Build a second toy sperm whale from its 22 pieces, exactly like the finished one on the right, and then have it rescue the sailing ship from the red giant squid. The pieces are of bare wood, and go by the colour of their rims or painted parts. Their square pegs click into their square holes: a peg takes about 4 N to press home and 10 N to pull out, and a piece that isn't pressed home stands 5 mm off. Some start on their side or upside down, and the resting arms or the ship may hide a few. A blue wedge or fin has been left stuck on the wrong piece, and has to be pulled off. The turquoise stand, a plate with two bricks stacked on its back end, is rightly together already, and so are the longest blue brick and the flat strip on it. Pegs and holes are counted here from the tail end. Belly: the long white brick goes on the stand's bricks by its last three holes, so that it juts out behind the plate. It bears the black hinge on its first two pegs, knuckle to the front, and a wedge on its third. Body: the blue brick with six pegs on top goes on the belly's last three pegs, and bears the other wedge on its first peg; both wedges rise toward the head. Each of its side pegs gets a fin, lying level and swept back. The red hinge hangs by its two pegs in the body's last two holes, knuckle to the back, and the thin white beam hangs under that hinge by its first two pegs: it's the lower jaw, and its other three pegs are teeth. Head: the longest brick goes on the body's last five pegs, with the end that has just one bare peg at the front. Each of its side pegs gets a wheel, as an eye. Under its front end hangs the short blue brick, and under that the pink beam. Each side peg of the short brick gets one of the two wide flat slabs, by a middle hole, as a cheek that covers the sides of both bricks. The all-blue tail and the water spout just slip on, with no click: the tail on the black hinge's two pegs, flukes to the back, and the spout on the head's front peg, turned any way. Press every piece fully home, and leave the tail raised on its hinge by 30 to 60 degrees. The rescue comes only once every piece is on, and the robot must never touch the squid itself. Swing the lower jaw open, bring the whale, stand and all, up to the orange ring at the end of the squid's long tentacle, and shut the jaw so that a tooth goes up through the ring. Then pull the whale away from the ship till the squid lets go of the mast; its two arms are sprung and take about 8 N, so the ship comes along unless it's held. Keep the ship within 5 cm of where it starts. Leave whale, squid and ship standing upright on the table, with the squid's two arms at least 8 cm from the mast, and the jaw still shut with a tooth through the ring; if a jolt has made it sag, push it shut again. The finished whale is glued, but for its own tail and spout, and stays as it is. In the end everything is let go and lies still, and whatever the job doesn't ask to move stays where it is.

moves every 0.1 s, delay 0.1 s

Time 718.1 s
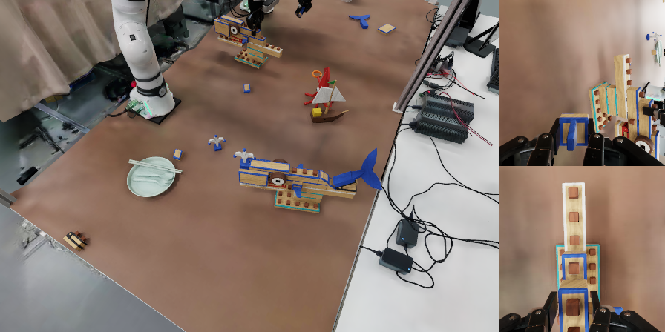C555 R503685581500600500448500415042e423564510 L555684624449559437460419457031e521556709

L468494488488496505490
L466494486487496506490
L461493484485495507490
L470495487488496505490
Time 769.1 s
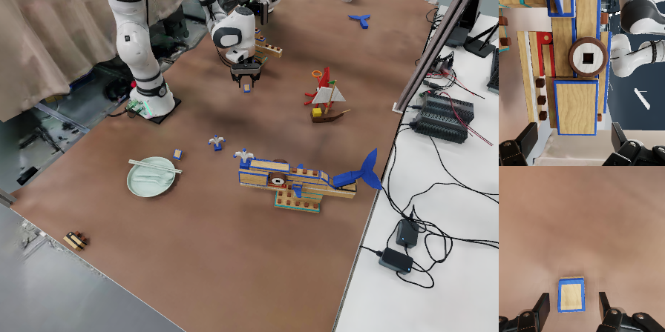C555 R491719520499600501400500497059e423562498 L474688620433501426500400499083e553573686

R504509498499497500500
R504510498499497499500
R504508498499497499500
R504507498499496500500
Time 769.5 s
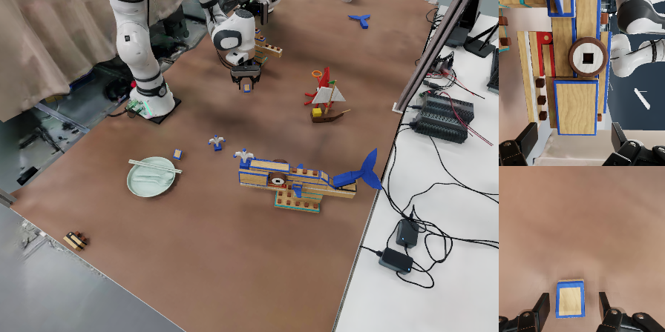C555 R491722520500600501400500497059e425563498 L474688620433501426500400499083e553573686

R503506498498496500500
R504503498498496500500
R504502498498496500500
R504501499499497500500
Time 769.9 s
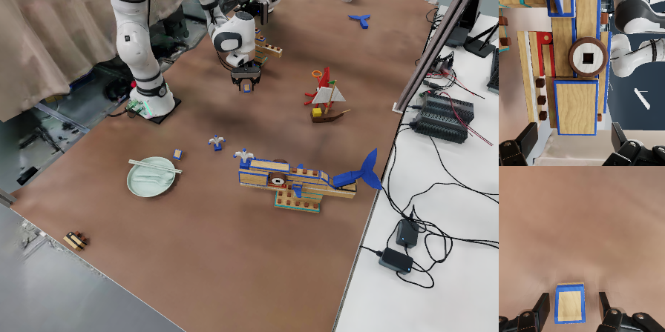C555 R491723519499600501400500497059e426564499 L474688620433501426500400499083e553573686

R503500499499497500500
R503500499499497500500
R502500499499497500500
R502500499499497500500
R501500499499497500500
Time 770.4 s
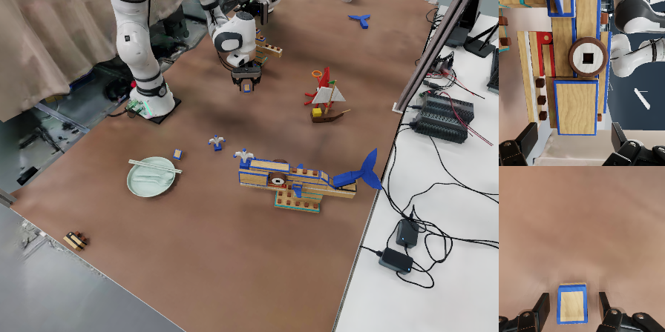C555 R492723519500600501400500495059e427564499 L474688620433501426500400499083e553573686

hold
hold
hold
hold
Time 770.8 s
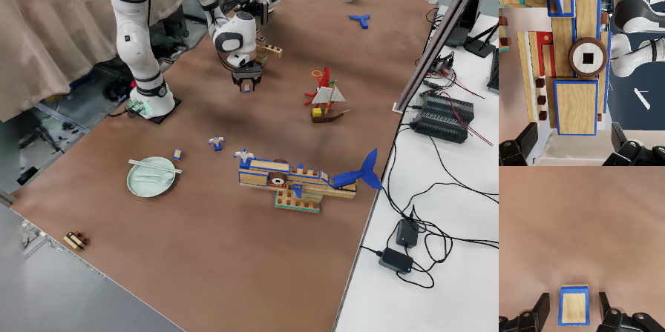C555 R492723519500600500400500493059e427564499 L474688620433501426500400499083e553573686

hold
R499500500500500500460
R499500500500500500460
R499500500500500500460
R499500500500500500460
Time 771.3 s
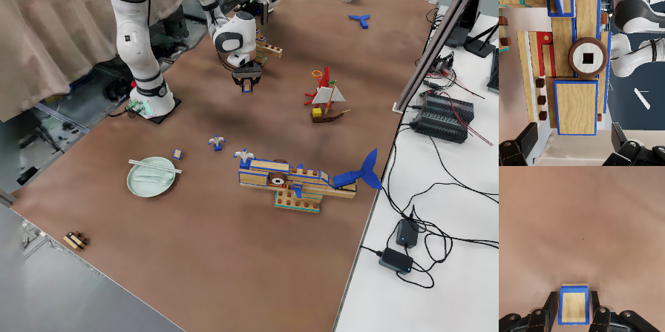C555 R492723519500600500400500493032e427564499 L474688620433501426500400499083e553573686

R499500500500500500468
R499500500500500500468
R499500500500500500468
hold
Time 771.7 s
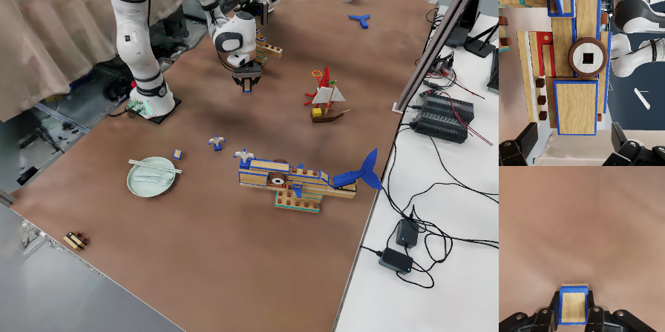C555 R492722519499600500400499493032e424563498 L474688620433501426500400499083e553573686

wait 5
R499478500
R499456500
R506444513500494500490
R513437526500487499490
R518440540501481498490
R520449547501477499490
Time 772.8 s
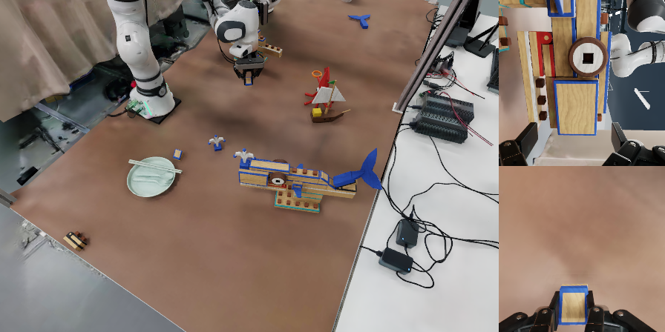C555 R496708526500600499402499480032e418560498 L474688620433501426500400499083e553573686

R521457549501476499490
R522462549501475500490
R524463549501475500490
R525463549501475500490
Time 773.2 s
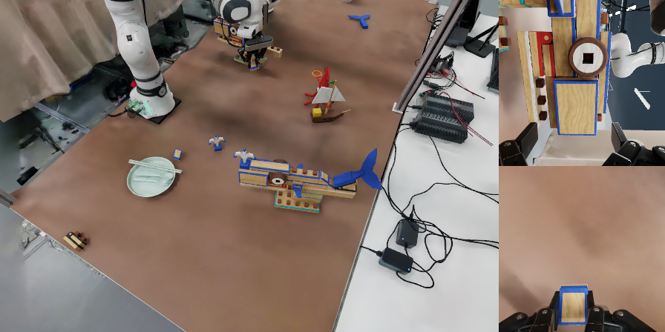C555 R501696540501600499411500455032e415559499 L474688620433501426500400499083e553573686

R526464549501476500490
R527466550501475501490
R528468551501475501490
R529470551501475501490
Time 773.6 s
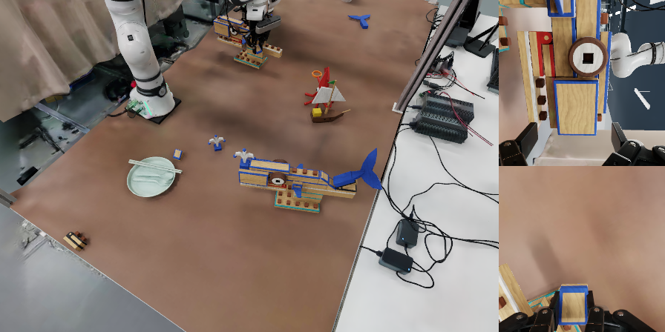C555 R506686551501600499423501436032e415559501 L474688620433501426500400499083e553573686

R530471552501475501490
R530471552501475501490
R524484540500481501490
R519497528500487501490
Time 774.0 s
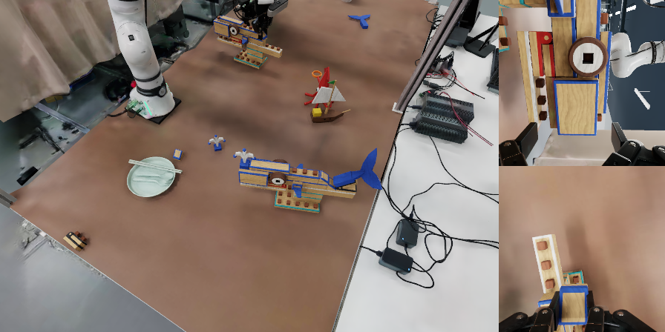C555 R513678565501600500441501419032e420562504 L474688620433501426500400499083e553573686

R513507517500493501490
R509510512500495501490
R508509510501496501490
R508506511501496500490
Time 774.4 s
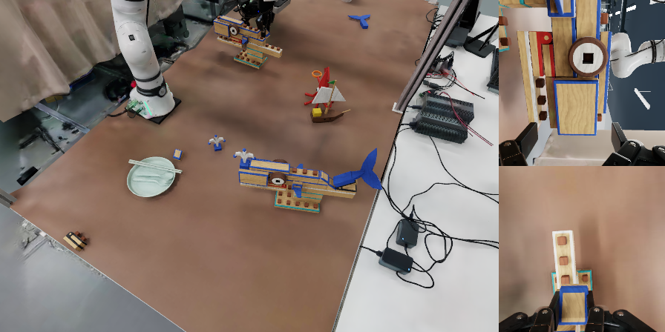C555 R515681568500600499446499416032e424564507 L474688620433501426500400499083e553573686

R508505512501497499490
R508504511501497499490
R507502511
R507500509
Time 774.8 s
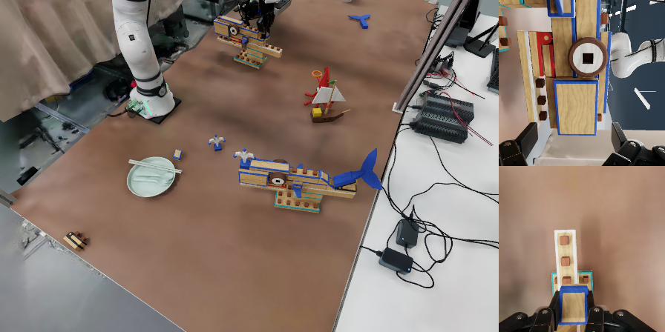C555 R515683569500600499448499415032e425565508 L474688620433501426500400499083e553573686

R507498509
R507497508
R507497508
R506498506
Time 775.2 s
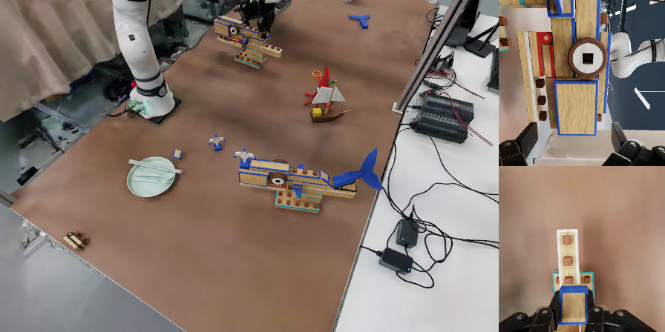C555 R515682570500600499448499414032e426565508 L474688620433501426500400499083e553573686

R504500504
R503501501
hold
R501500498
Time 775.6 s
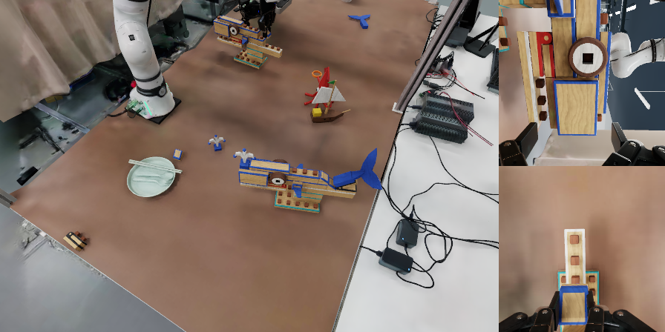C555 R517682571501600500449500414032e427566508 L474688620433501426500400499083e553573686

hold
hold
hold
hold
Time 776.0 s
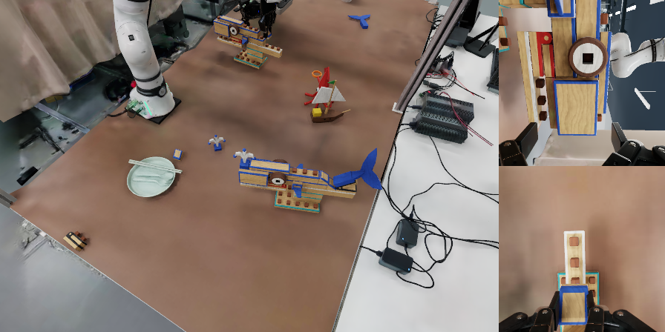C555 R517682571501600500449500414032e427566508 L474688620433501426500400499083e553573686

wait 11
R504505497
R509510495500500501490
R510511495
R508514497
R506516500
R504516503
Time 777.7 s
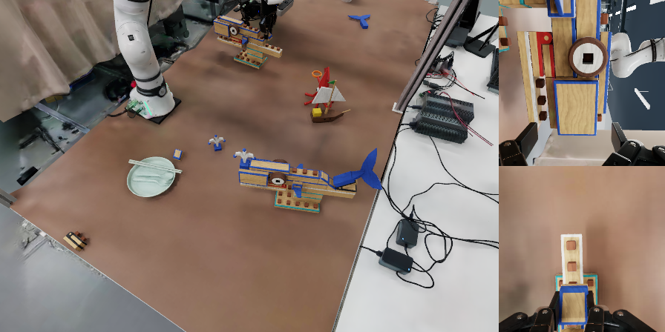C555 R518684569500600500448500414032e428566508 L474688620433501426500400499083e553573686

R503516504
R503513504
R501513504
R499513505
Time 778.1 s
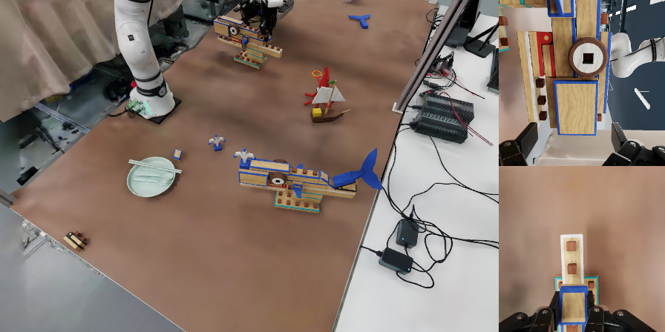C555 R518687570500600500449500414032e429567508 L474688620433501426500400499083e553573686

R499511505
R498512505
R496513506
R496512505
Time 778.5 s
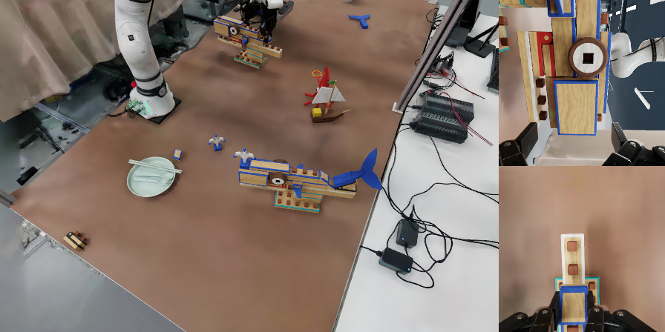C555 R518689570499600500449500414032e430568509 L474688620433501426500400499083e553573686

R497510504
R497508503
R498507503
R498507503
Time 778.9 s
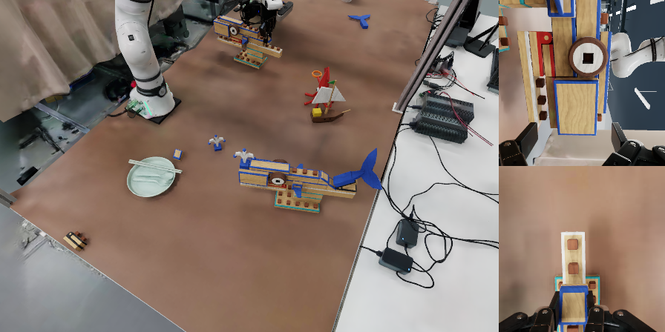C555 R517690571499600500449500414032e430568509 L474688620433501426500400499083e553573686

R498507503
R498506502
R499505501
R500502500
hold
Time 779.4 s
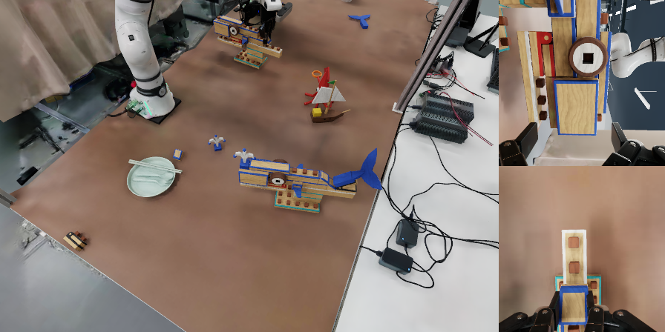C555 R517691571500600500449500414032e431568509 L474688620433501426500400499083e553573686

hold
hold
hold
R500503500
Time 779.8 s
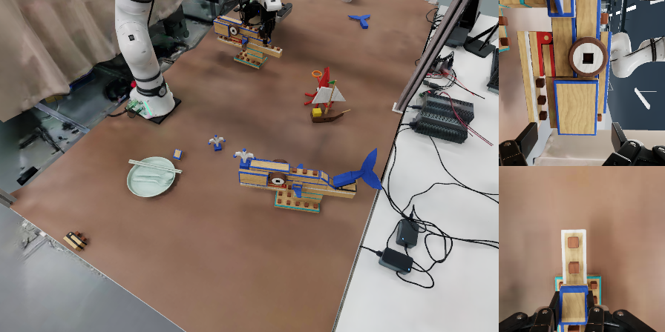C555 R517691571500600500449500414032e431568510 L474688620433501426500400499083e553573686

R501505501501500501490
R501508501
R501507501
R501505501
R501502501
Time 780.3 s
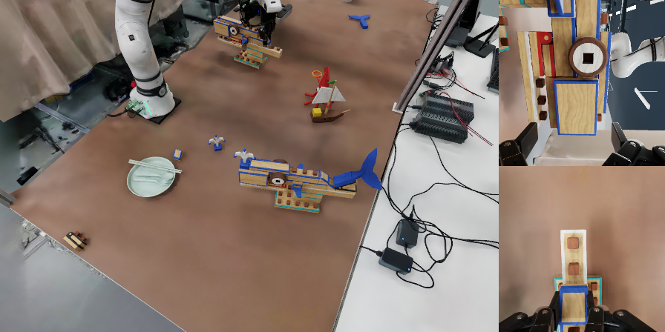C555 R517693571500600500449500414032e431569510 L474688620433501426500400499083e553573686

hold
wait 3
R500503500
R500506500501500502490
R499509499
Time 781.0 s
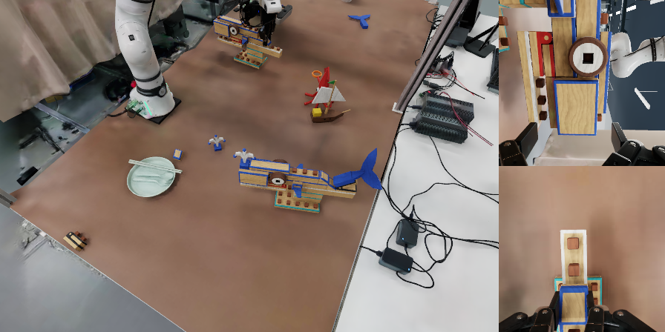C555 R517694571499600500449500414032e432569510 L474688620433501426500400499083e553573686

R498511499
R497512499500500503490
R497514498500500503490
R496516498500500503490
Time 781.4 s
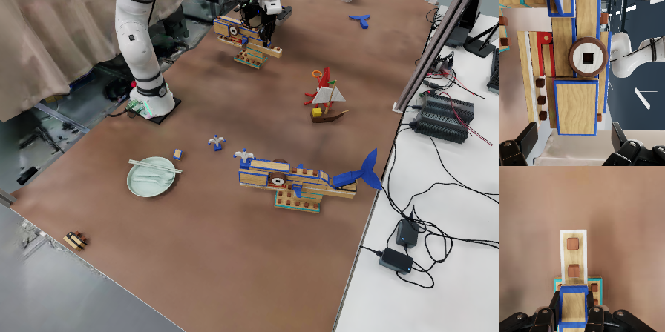C555 R517695571499600500448500414032e432569510 L474688620433501426500400499083e553573686

R496518498500500504490
R496516498500500503490
R495519497499499504490
R494522497499499504490
R494522497499499504490
R494522497499499504490
R494522497499499504490
R494522497499499504490
R495522497499499504490
R495522497499499504490
R495522497499499504490
R495522497499499504490
R495522497499499504490
R497511498500500502490
R499499500500500500490
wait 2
R499500500500500500520
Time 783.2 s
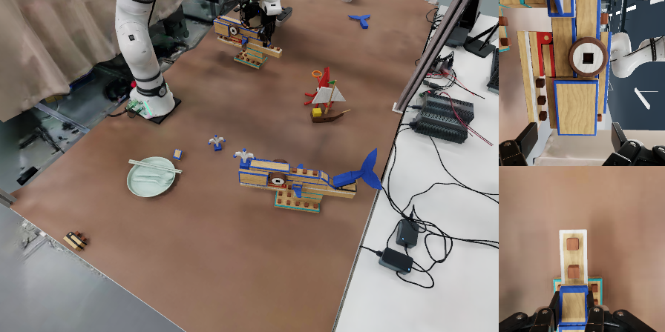C555 R517695571499600500448500414032e432570510 L474688620433501426500400499083e553573686

R499500500500500500520
R499500500500500500520
R499500500500500500514
hold
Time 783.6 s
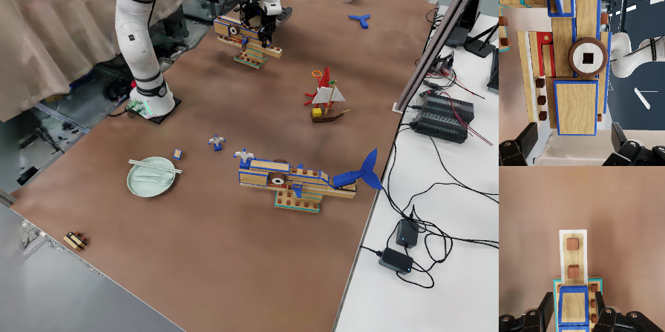C555 R517695571499600500448500414052e432569510 L474688620433501426500400499083e553573686

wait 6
R500477500
R500453500
R493448488500503500500
R484449475501506501500
R480462470501507501500
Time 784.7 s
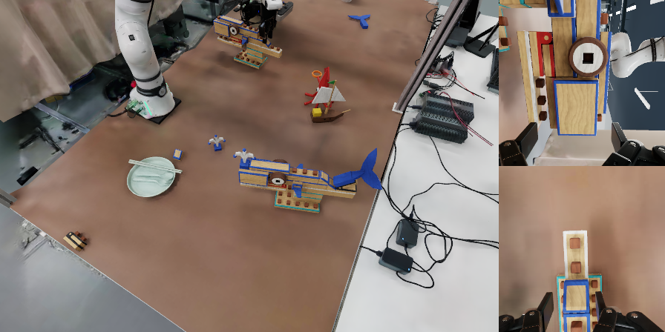C555 R517684570499600501445500416052e427566508 L474688620433501426500400499083e553573686

R473480461501508501500
R469493456501509501500
R466500452501510501500
R474499463501508500500
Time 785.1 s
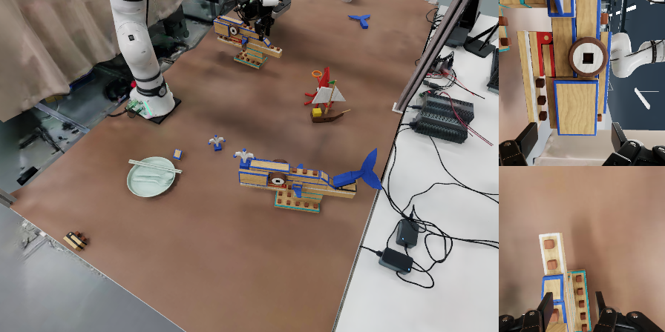C555 R510683559497600502439500421052e420561504 L474688620433501426500400499083e553573686

R474498463501509499508
R473497463501509499508
R471498459502511499508
R476496466501509499500
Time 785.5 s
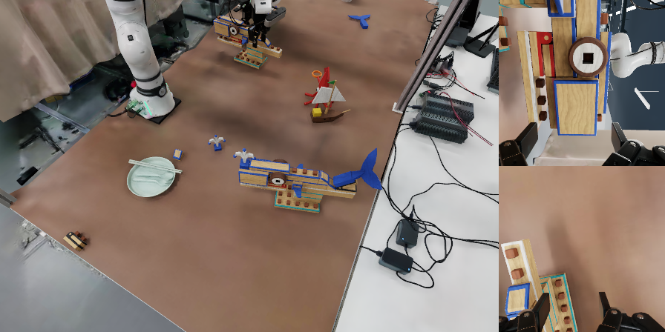C555 R504684549497600503433500426060e413559500 L474688620433501426500400499083e553573686

R475495464501509499500
R474494463502510499500
R471495459502511498500
R477494467501509498500
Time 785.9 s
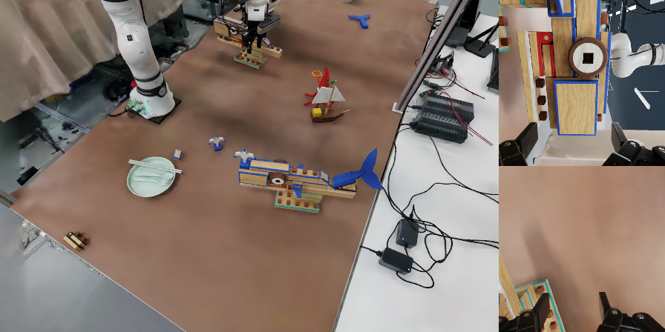C555 R498685539496600504426500432060e407556496 L474688620433501426500400499083e553573686

R475494465501509498500
R475493463501510498500
R473493458502512499500
R479493466501510498500
